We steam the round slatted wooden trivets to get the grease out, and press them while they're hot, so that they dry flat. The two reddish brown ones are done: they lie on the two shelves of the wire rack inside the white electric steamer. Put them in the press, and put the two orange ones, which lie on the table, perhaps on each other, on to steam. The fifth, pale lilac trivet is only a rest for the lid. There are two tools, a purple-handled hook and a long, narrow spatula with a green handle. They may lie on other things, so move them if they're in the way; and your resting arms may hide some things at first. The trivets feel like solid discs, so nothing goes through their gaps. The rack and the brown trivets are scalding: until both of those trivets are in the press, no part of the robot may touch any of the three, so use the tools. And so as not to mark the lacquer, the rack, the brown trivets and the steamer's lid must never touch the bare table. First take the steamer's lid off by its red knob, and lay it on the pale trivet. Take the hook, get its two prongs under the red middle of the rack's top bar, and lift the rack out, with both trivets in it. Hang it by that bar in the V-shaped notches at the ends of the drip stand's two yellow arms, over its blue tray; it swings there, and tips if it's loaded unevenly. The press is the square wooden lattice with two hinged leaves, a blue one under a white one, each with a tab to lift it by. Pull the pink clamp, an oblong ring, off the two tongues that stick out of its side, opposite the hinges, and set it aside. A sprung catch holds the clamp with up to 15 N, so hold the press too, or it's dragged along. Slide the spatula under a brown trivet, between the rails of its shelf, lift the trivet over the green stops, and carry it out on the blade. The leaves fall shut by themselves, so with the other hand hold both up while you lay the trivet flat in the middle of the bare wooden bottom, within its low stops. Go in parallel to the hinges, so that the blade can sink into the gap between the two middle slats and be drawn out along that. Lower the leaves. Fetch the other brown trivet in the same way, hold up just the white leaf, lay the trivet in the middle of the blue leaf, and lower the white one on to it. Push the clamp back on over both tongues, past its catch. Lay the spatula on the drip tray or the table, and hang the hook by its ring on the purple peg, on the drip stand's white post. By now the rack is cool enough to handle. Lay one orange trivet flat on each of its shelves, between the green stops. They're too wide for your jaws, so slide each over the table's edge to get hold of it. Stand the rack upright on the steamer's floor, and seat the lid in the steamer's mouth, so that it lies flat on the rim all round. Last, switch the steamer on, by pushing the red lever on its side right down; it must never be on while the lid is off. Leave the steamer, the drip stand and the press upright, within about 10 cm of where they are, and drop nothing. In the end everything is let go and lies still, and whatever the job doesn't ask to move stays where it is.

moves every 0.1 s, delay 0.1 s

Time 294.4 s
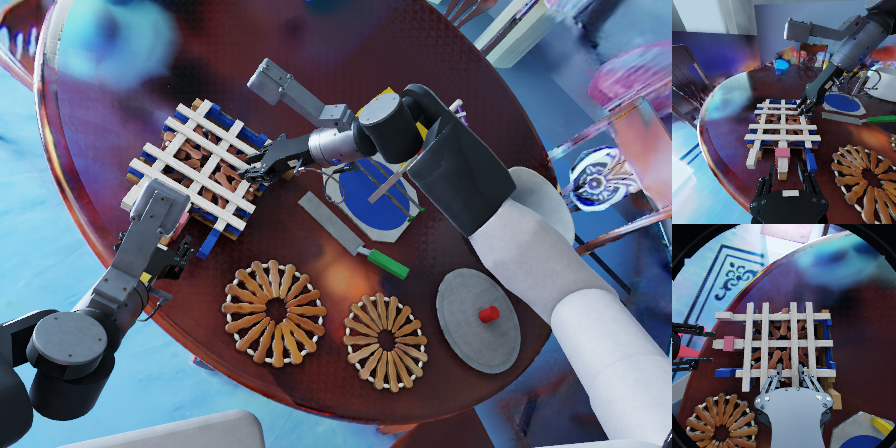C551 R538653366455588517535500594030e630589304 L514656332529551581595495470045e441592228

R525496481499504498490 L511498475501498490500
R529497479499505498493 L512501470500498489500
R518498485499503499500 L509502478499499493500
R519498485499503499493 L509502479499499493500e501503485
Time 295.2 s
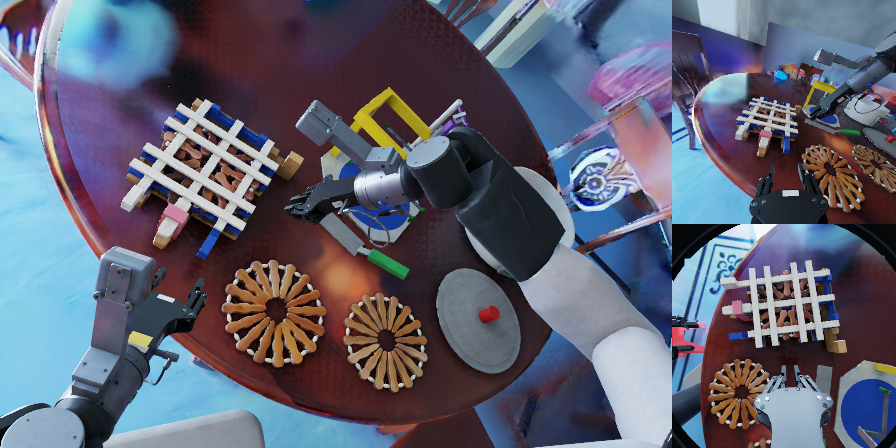C551 R558651352462591518545501589014e648589294 L521654315535540585593472475045e441592216

R524497482499505498495 L511499475500498490500
R529498478498505497500 L513501470500498489500
R519498486499503499500e518488490 L510502479500499493500
R519502487500504498492e517488490 L511501476500498492500
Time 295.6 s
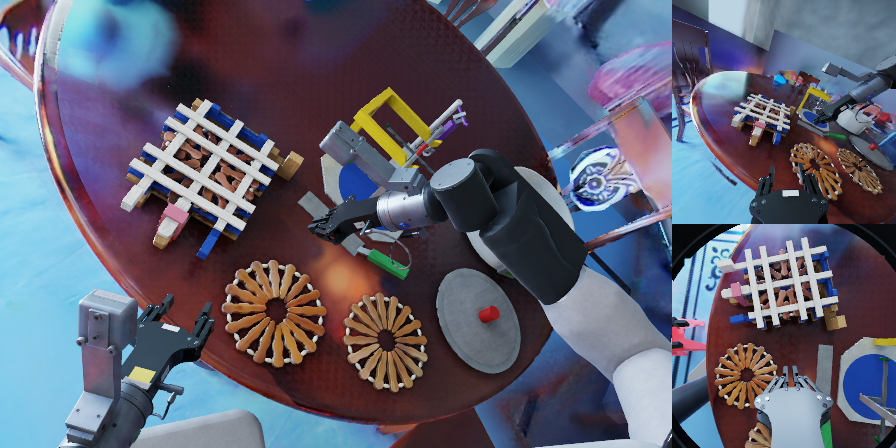C551 R567651345466592518550502586008e655588288 L525653306537534586589460477045e441592212

R525505485499505497492 L514498470501497487500
R522506484498504497500 L515502469499498488500
R514516490499505498500 L514502470499498489500
R507525492499505498500 L515499467501497487500
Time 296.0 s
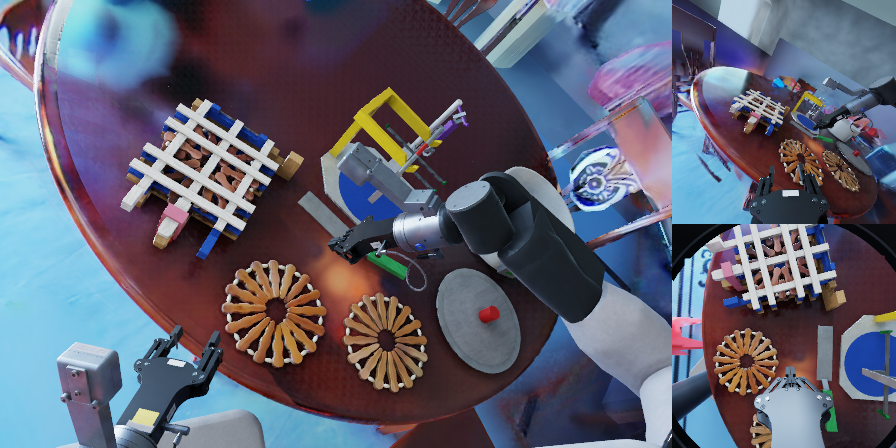C551 R576653340471594519556500583000e661585283 L529652296538527588583447480045e443594208

R505524492499504499500e501499499 L514501470500498489500e509507483
R500526496499504499500e498500504 L514505471499498489500e511508483
R502532501499504497500 L513504471501496486500
R496524501499503499500 L511506476500498489500
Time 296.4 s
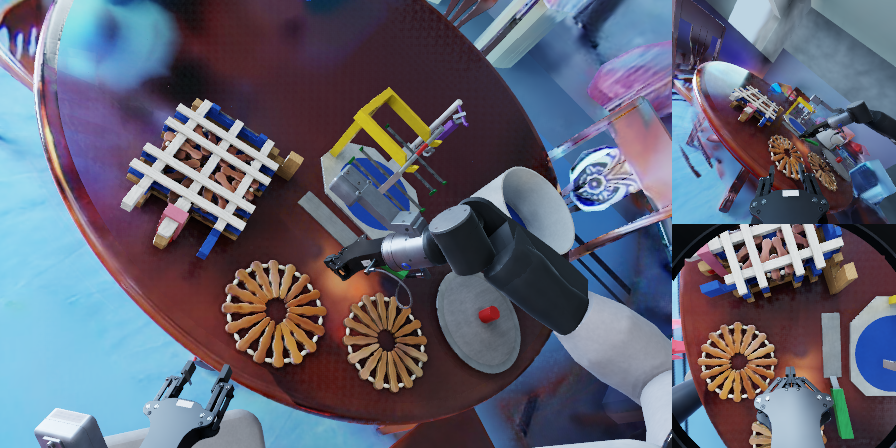C551 R579664338475595520562500579000e661586282 L534651285538518591573434482045e446597203

R496510500 L510514480499499489500
R496502500 L509517483501499486500
R497500501e501491507 L508526486501500486500e520517490
R497499501e501489508 L505528493500500489500e522516487
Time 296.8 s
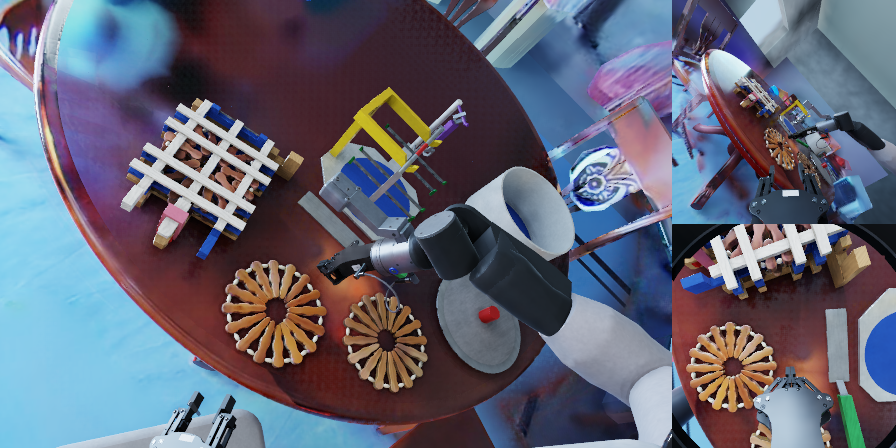C551 R578669337476595519563500578000e659588282 L537656278539509591559421483045e452602201

R500497504 L501526497500499491500
R498497504 L502517498500500494500
R498498502 L501514499500500496500
R498498502 L501512500500500495500e514506488
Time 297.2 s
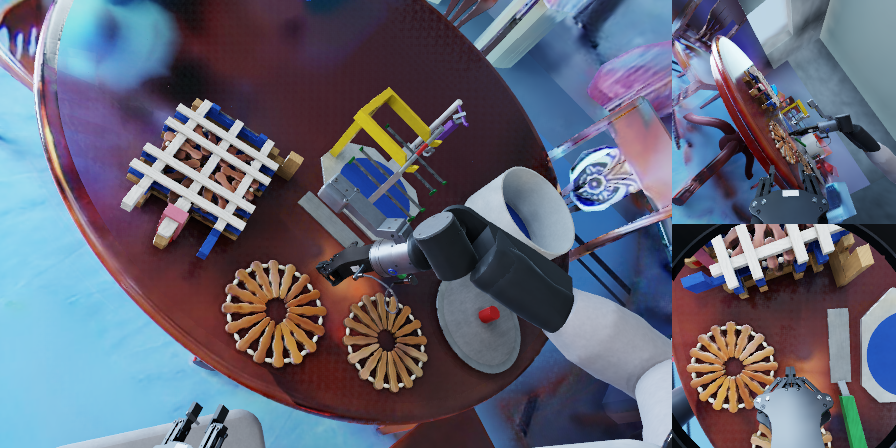C551 R578669337477595519563500578000e660586284 L538664277540504592549414483045e458607197

R498498502e501491506 L501512499500500496500e515505486
R498498502e501489507 L499511499500499497500
R499497505 L500509499500500497500
R498497504 L501508499500500497500
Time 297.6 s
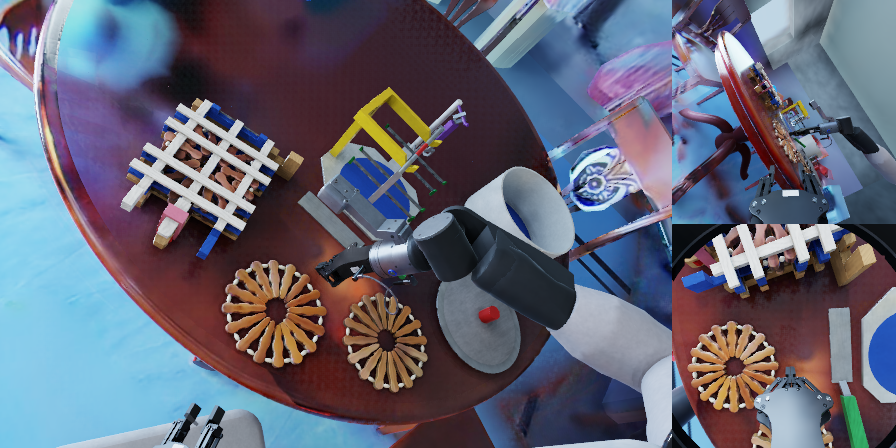C551 R578669337476595519563500578000e660584285 L538668277540501592544412482045e463609194

R498498502 L501508499500500497500
R498498502 L501508499
R498498502e500493505 L500505499499500499500e507502493
R498498502e500492506 L501502499494500487500e505499490
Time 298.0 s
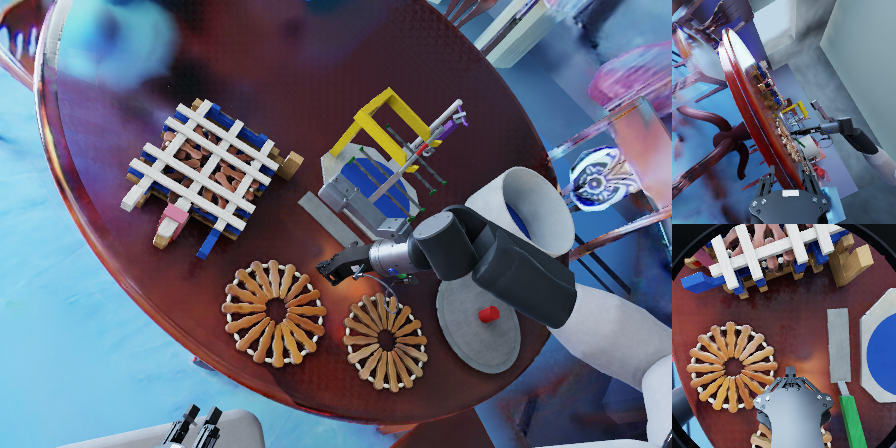C551 R578669337476595519563500578000e660583286 L538671277540500591541410482045e465611194

R499497504 L500501499490500475500
R498497503 L501498499489500472500
R498498502 L500499500488500473500
R498498502 L501498499494500484500
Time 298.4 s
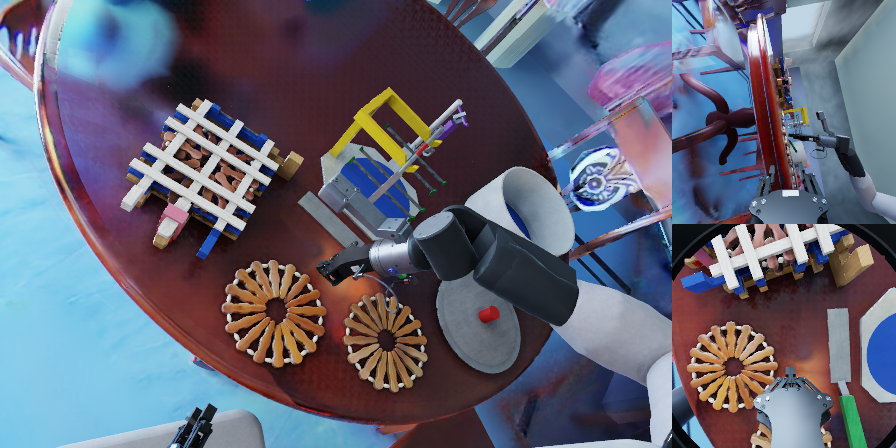C551 R578669337476595519563500578000e660581287 L538672277540500591508400497045e466610191

R498498502 L500498499499500496500
R498498502
R498499501
hold
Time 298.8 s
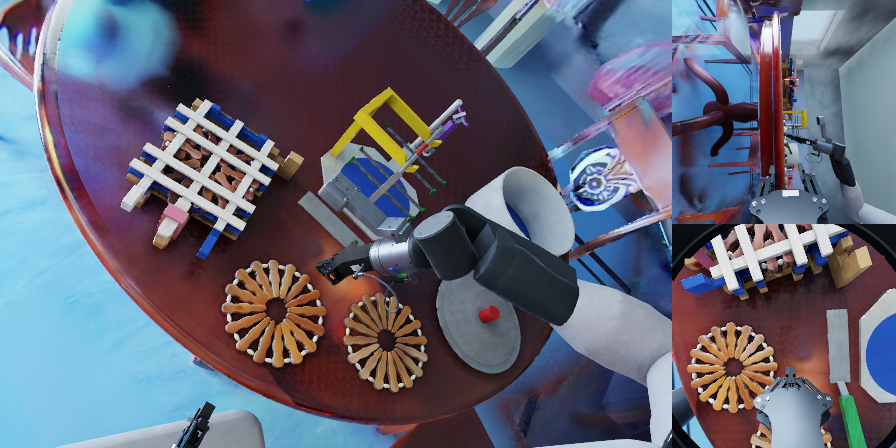C551 R578669338476595519563500578000e660581287 L538671277540500591500400500045e466610191

hold
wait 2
R499502500
R499505500
R499507500
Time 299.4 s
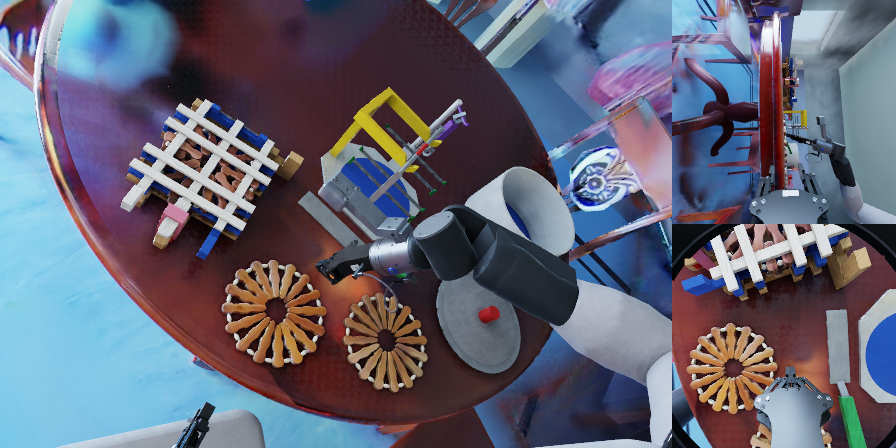C551 R578669338476595520563500578000e660581287 L538671277540500591500400500045e466610191

R500507499
R500506498
R500504498
R500503498e499495504
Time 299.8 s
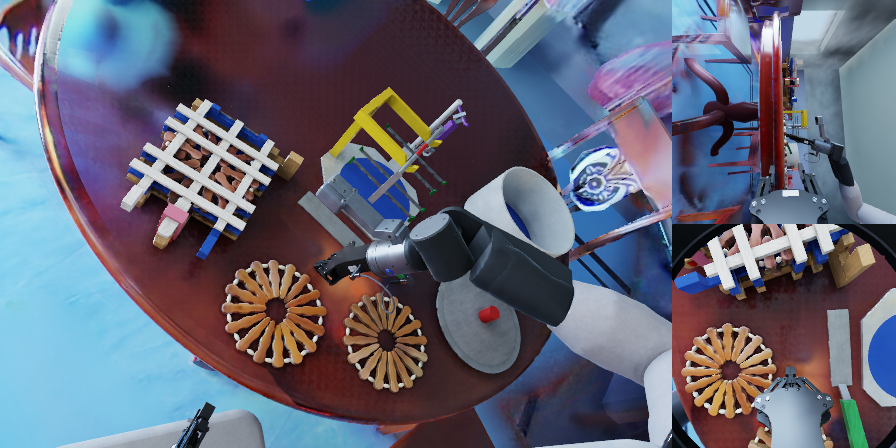C551 R578671338476595520563500577000e659582287 L538671277540500591500400500045e466610191

R500504499e499495505
R502502502
R502501502
R501502501
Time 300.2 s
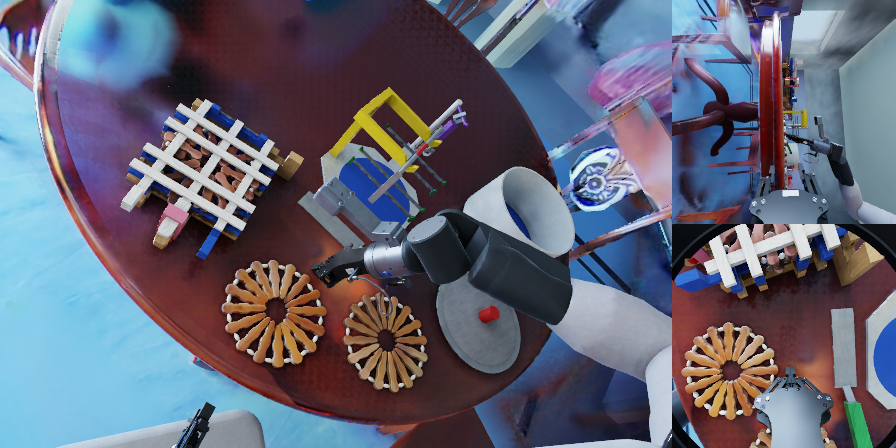C551 R577672338476595519563500578000e659581288 L538671277540500591500400500045e466610191

R501502502
R501503501
R500503500
R500503499
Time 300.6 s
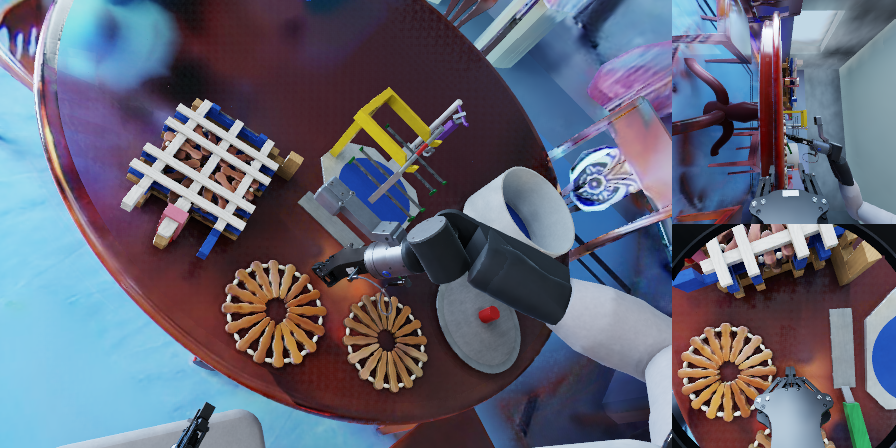C551 R578672338476595520563500578000e659581288 L538671277540500591500400500045e466610191

R500500500
hold
hold
hold
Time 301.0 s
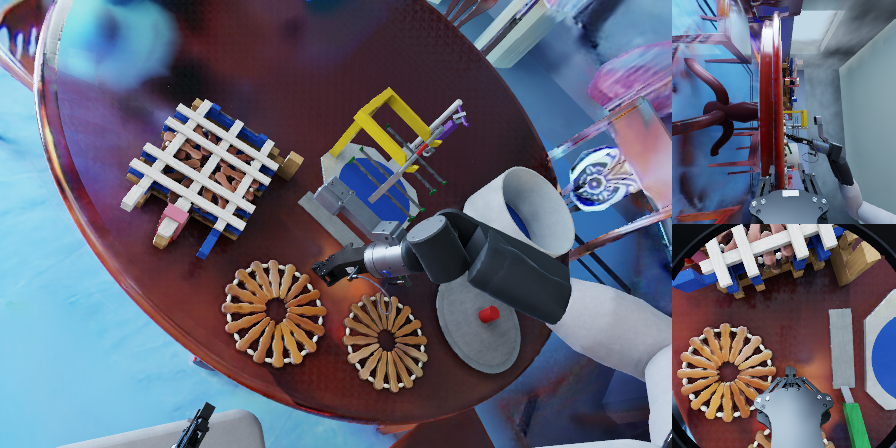C551 R578672339476595520563500578000e659581288 L538671277540500591500400500045e466610191

hold
R498499498
R497498496
R495499493
R493500490
R490500486
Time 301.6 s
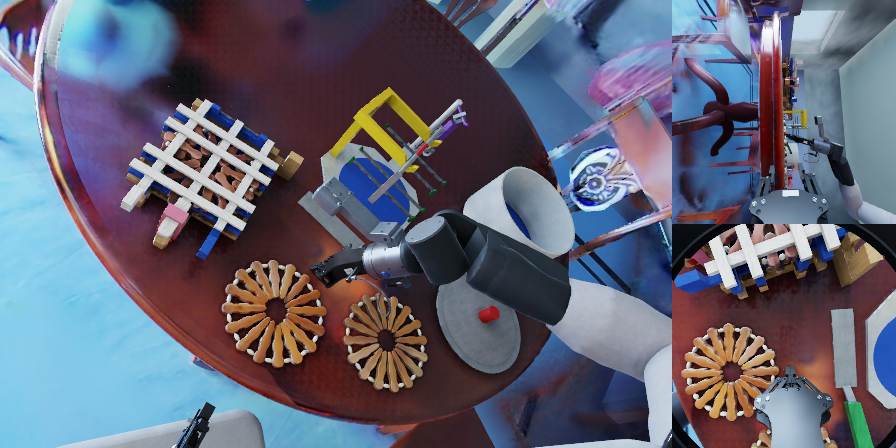C551 R577672337476595520563500577000e659581288 L538671277540500591500400500045e466610191

R488500484
R486500482
R486501482
R486501482
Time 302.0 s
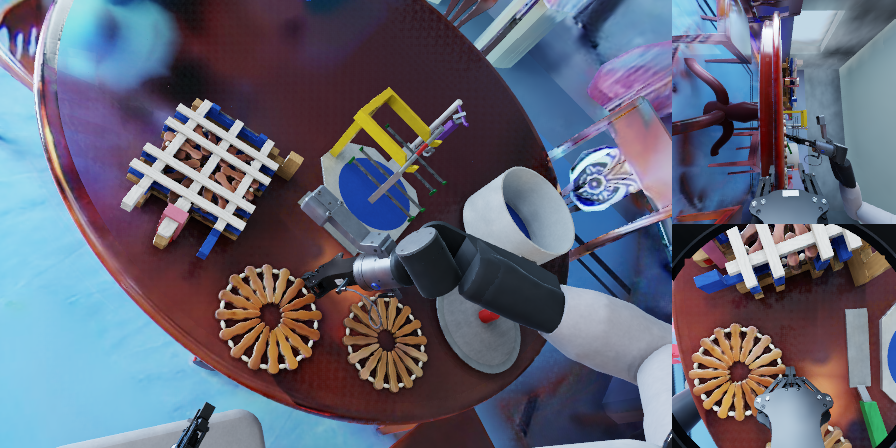C551 R572672332476595520564499577000e658583288 L538671277540500591500400500045e466610191

R486500482e496502503
R486500481e496502503
R486499484
R486499484
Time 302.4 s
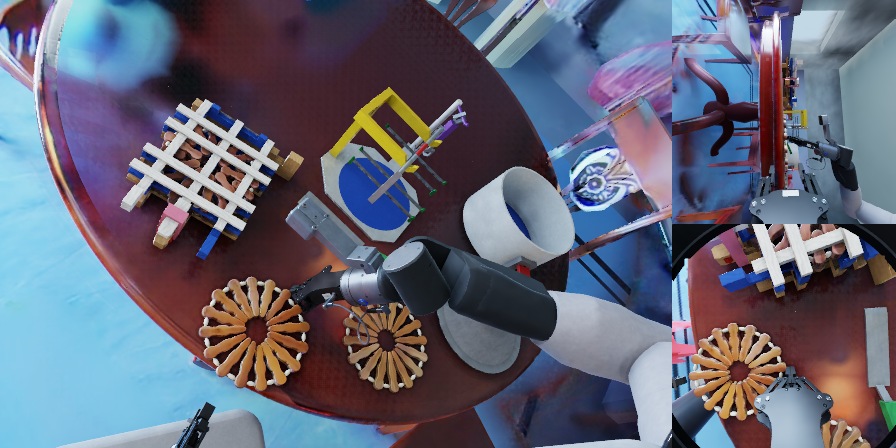C551 R567672325477595520563499577000e656585289 L538671277540500591500400500045e466610191

R486501481
R488501483
R490501486
R496494494
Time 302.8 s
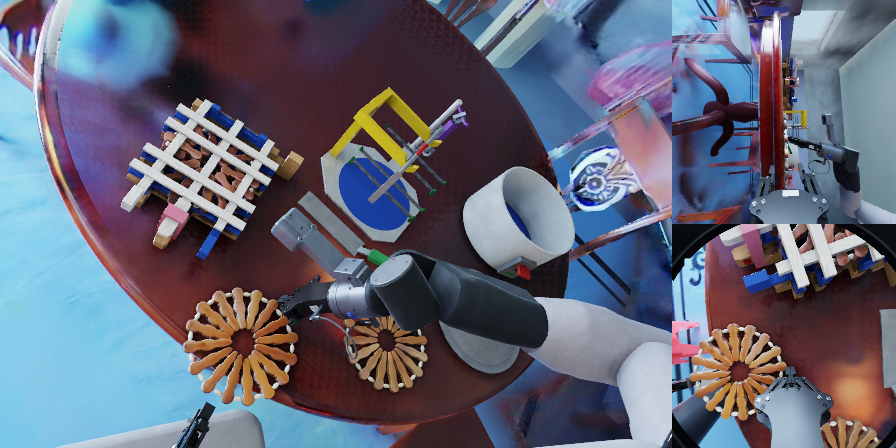C551 R562672320476595520563499577000e654588289 L538671277540500591500400500045e466610191

R501488500
R504484506
R505483508
R503489505
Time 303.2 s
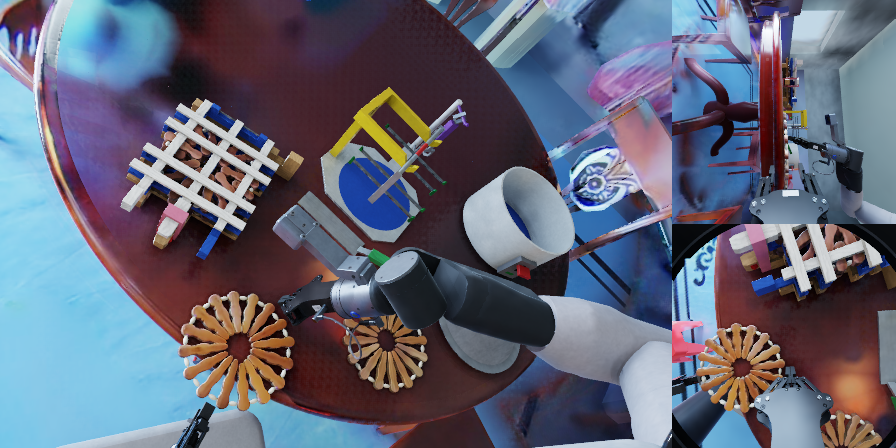C551 R562668319476595519563501578000e654587289 L538671277540500591500400500045e466610191

R502496503
R501499501
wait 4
R516498500500503500500 L503500507
R531497499500506500500 L506500513
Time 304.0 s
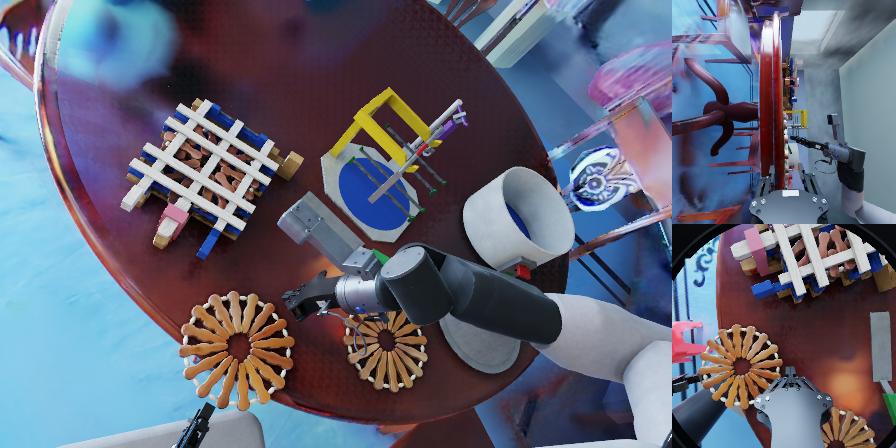C551 R563666320476595520564500577000e656585289 L538672277540500591500400500045e466610191

R528499498500506500500 L506498513
R528499497500506500500 L505498511
R533498497499506500500 L506499511
R540499498499507499500 L507498513
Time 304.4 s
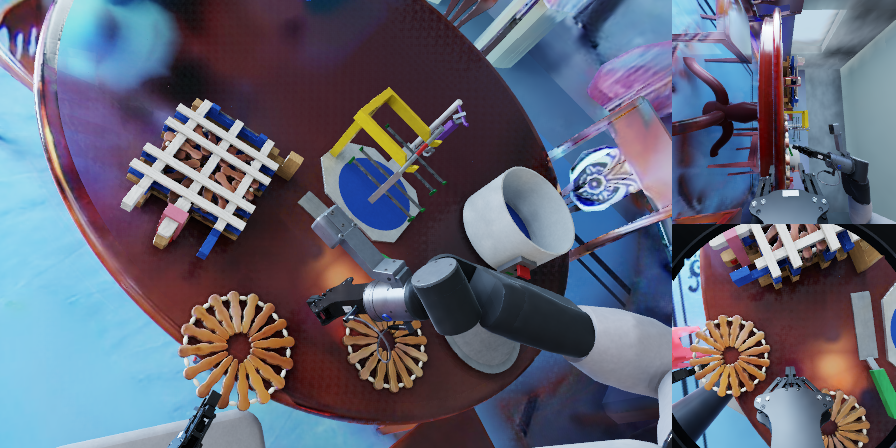C551 R574664319477595522570501572000e663579284 L540671282540501592500400501045e467611193

R525500499500505499500 L504499509
R525499497500505499500 L502499504501500500460
R531498497500506500500 L501500501500500500460
R540499498500507499500 L500500500500500500468
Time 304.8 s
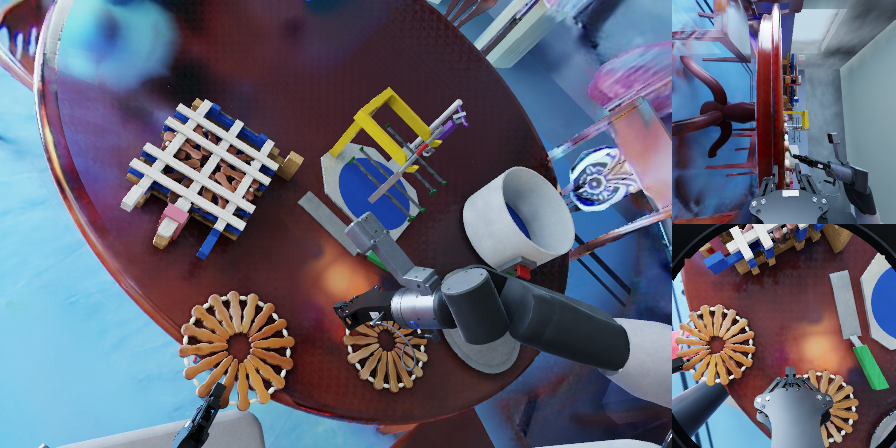C551 R586663319479595523575501566000e670571278 L542671285540500592500400500022e468612194

R526500498500505499500 L500500500501500500488
R525501498499505499500 L500500500500500501495
R531501499499506500500 L500501501500500501495
R540502500500507499500 L500500501500500500495
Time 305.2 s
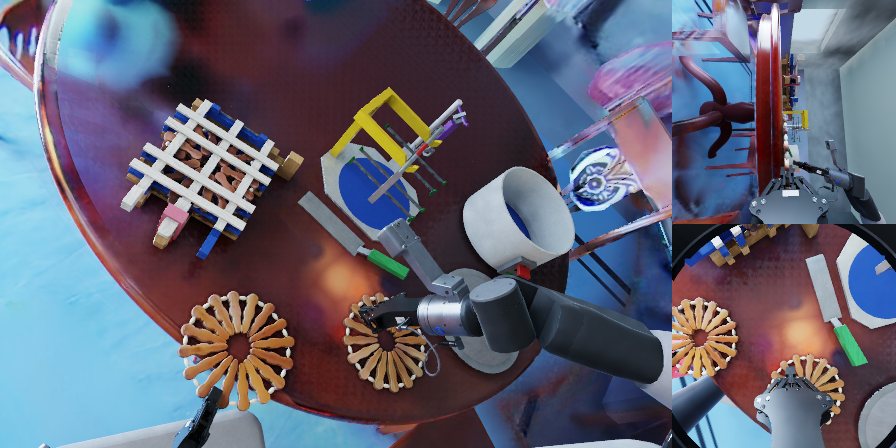C551 R597663318481595525580501560000e674563272 L542671285540500592500400500006e468612194

R527502499500505499500
R526504500499505499500
R531504502499506500500
R541505504500508499500
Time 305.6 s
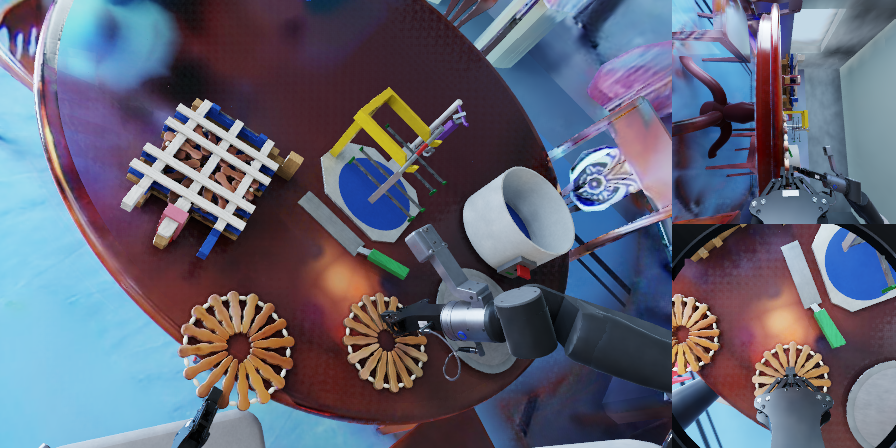C551 R608663319483595526585501553000e676555267 L542671285540500592500400500006e468612194

R527504502500505499500
R527505501500505499500
R529505503500506500500
R535505503500506499500
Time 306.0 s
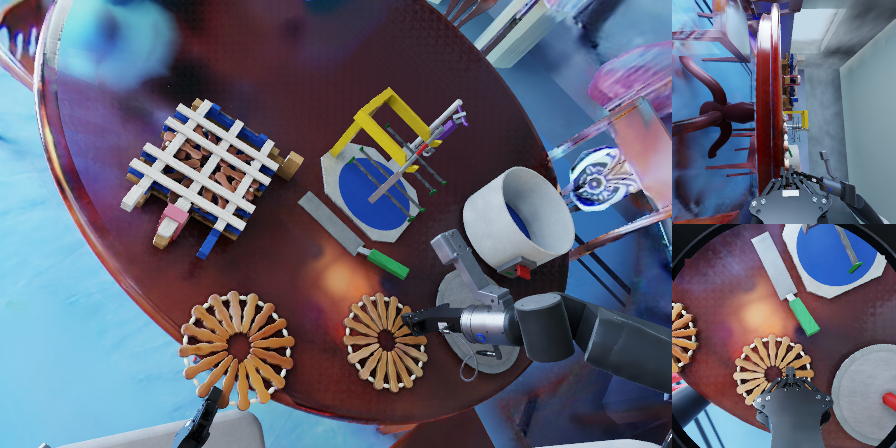C551 R620665320485595528589501546000e677549263 L542671285540500591500400500006e468612194

R527504502500505499500
R523504501499504499500
R517503501499503500500
R516502501500503500500
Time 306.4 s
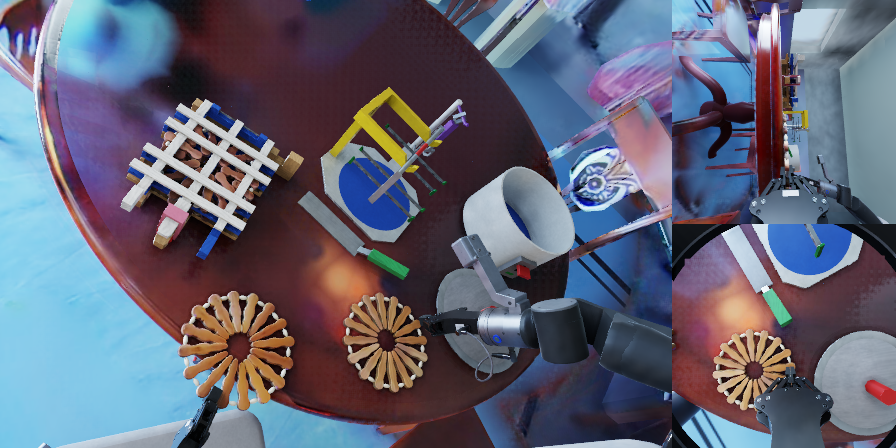C551 R629666321487595528592500540000e678546261 L542671285540500591500400500006e468612194

R512502500
R511502500500502499500
R509502500
R509502500500502500500e499495503
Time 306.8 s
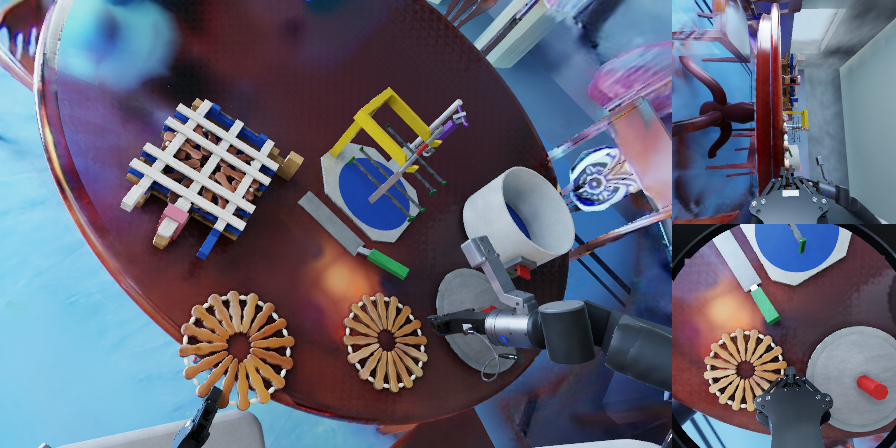C551 R633666322488595529593500538000e678544261 L542671285540500591500400500006e468612194

R509502500e499494503
R510503498499501499500
R506502498
R503501499
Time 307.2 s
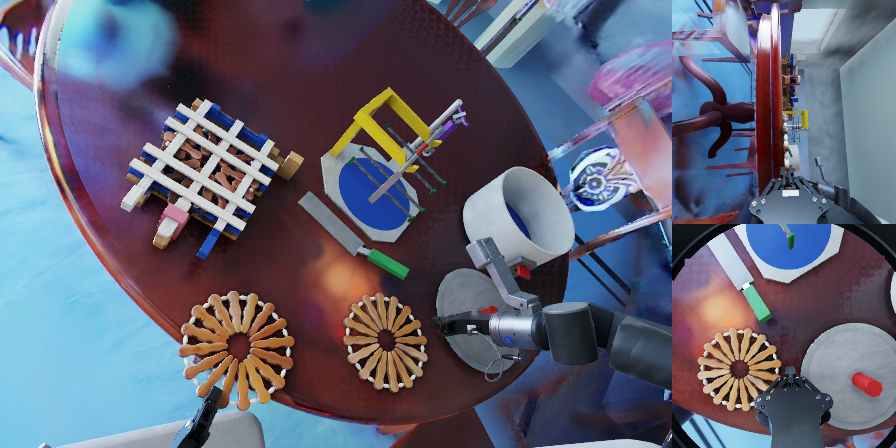C551 R636667322488595529593500536000e677543261 L542671285540500591500400500006e468612194

R502501499
R502501499
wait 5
R500503500
R500505499
R499507498
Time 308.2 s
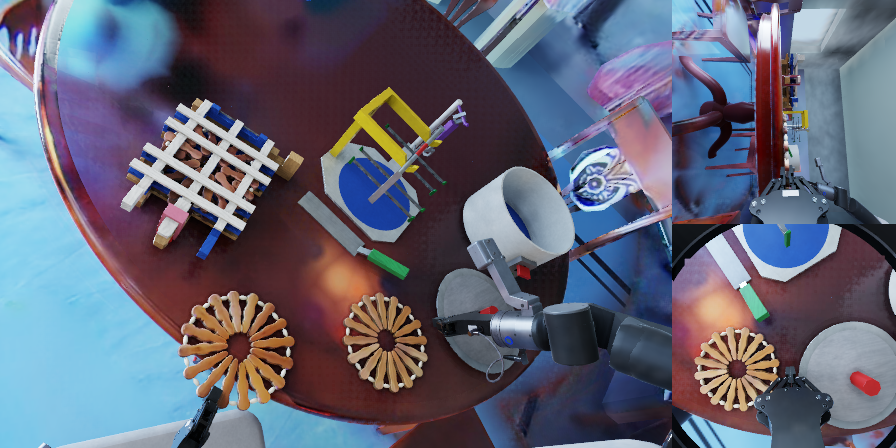C551 R637667322489595529593500536000e677543261 L542671285540500591500400500006e468612194

R498507498
R498507499
R499507499
R499507499
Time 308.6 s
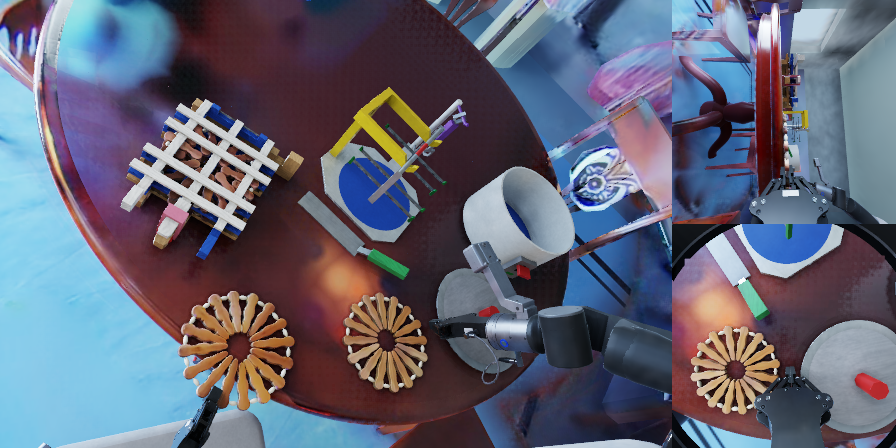C551 R637670322489595529593500536000e677545262 L542671285540500591500400500006e468612194

R499507498
R498505499
R499504499
R499503500
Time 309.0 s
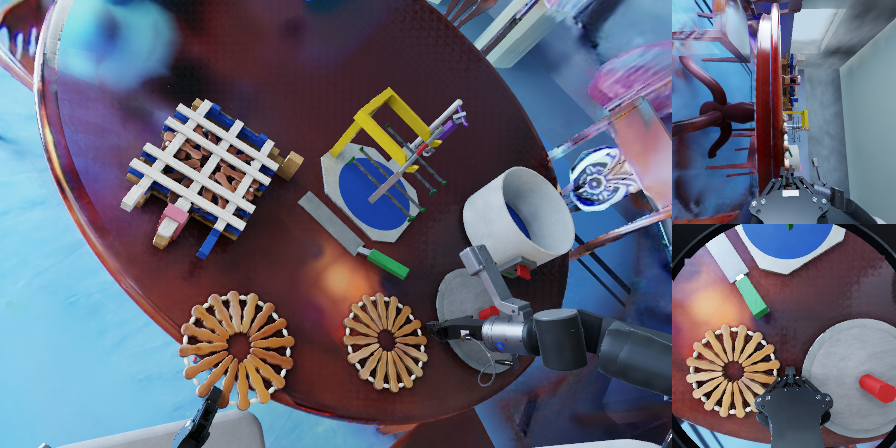C551 R637672321489595529593500536000e677546263 L542671285540500591500400500006e468612194

R499503500
R499503500
R499503499
R499502499
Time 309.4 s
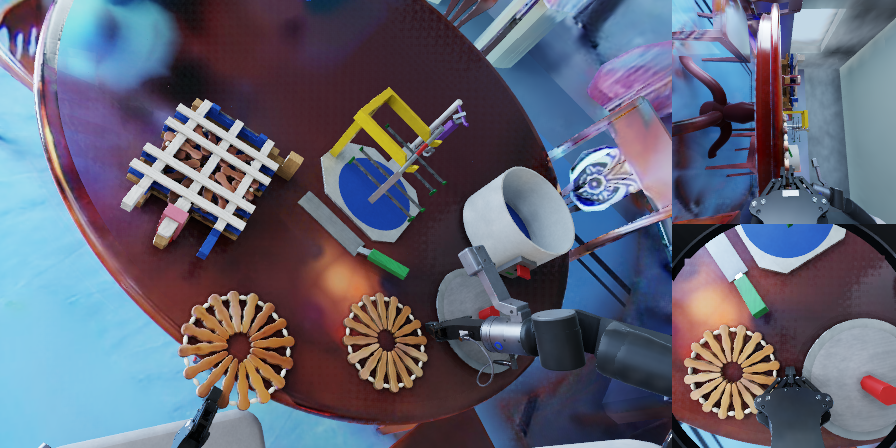C551 R637672321489595529593500536000e677547263 L542671285540500591500400500006e468612194

R499503499
R500500500
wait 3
R498499499 L500493500
R497498498 L500485500
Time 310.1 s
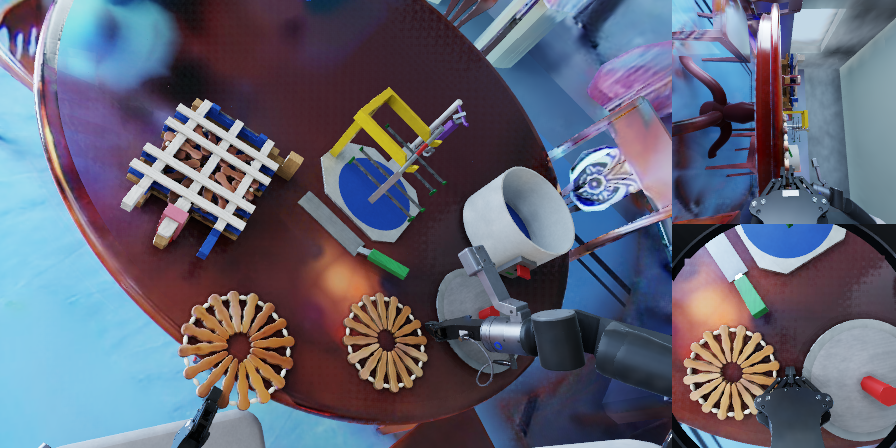C551 R637672321489595529593500536000e677547263 L542671285540500592500400500006e468612194

R491498497 L499474499
R487499496 L500468499
R479499493 L494467500
R473499491 L489468500
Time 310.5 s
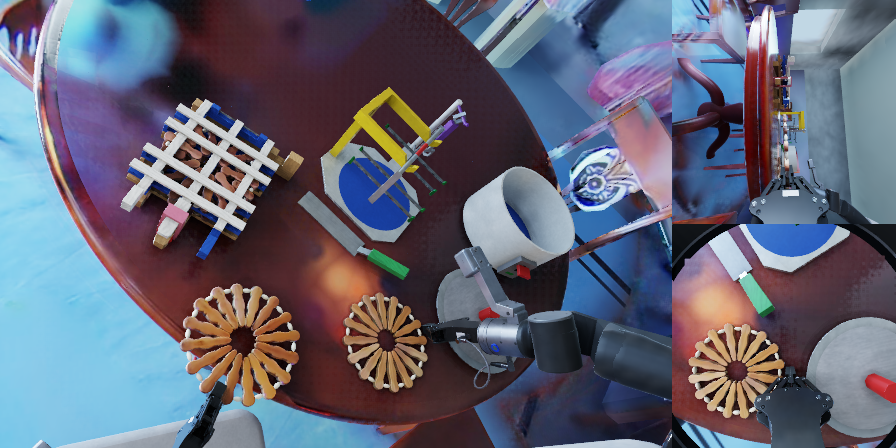C551 R634672320490595529594499535000e677547263 L541662285540501592500400501006e463608192

R470500490 L483472501
R470500490 L479474502
R470500490 L481479502e485482493
R470499490 L486482501e489485494
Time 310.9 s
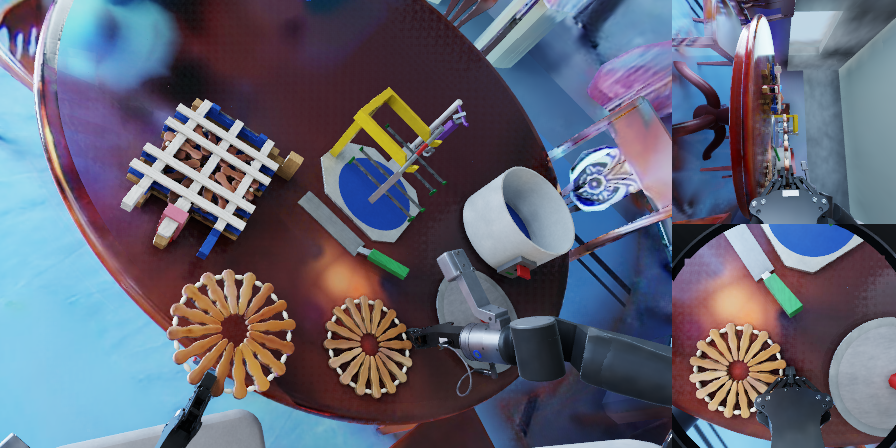C551 R625672316490595529594499535000e677551265 L534652285540501592500400501006e455601191

R470499490 L493489500
R470499490 L498495500
R469499490 L500497500
R469499490 L500497500
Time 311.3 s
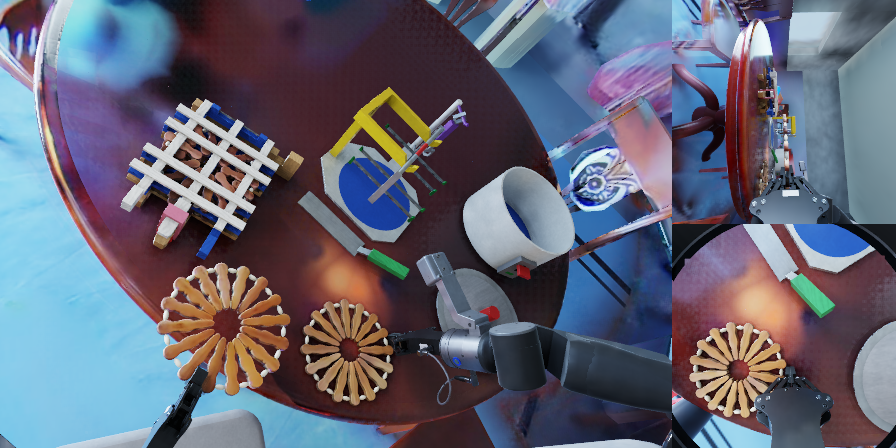C551 R615672312490595529593499535000e676556267 L531649286540501592500400501006e453598190

R469499490 L501497500
R470499490 L501497501
R470499489 L501497501
R470499489 L501497500
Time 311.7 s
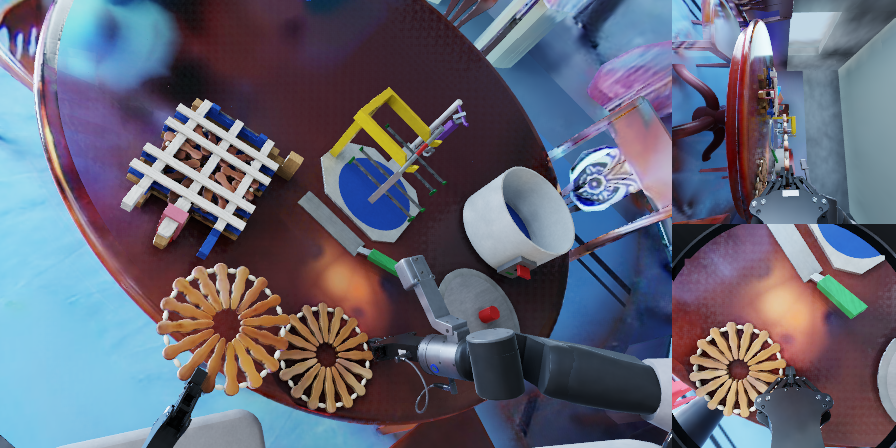C551 R604672309490595529593499535000e675564270 L531650285540501592500400501006e452598190

R470500489 L501497500
R470500489 L501497501
R470499489 L501497501
R470499489e489529502 L501497500
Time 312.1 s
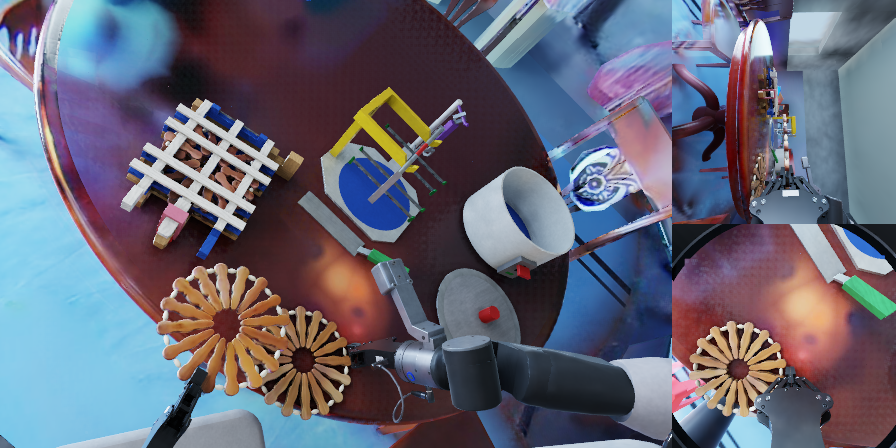C551 R594672305490595529593499536000e671573273 L531650285540501592500400501006e452598190

R474499490e490526500 L501497500
R479500490 L501496501
R489494499 L501496501
R495490506 L501496500
